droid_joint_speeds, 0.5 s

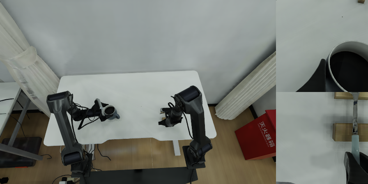R joints 25 122 -24 23 -16 1, 221 -218 46, 22 0 -98, 5 -100 1, 10. L joints 14 136 -46 81 -60 -3, 331 185 81, 32 -81 -50, -93 -37 2, 84. Camera -144 -4 1079, 52 -2 -85, -6 -100 -1

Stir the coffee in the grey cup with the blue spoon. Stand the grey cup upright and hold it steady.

[0.00, -0.41, -0.05, 0.47, 0.42, 0.00, 1.00, -0.24, -0.20, -0.19, -0.01, 0.11, -0.33, 0.30]
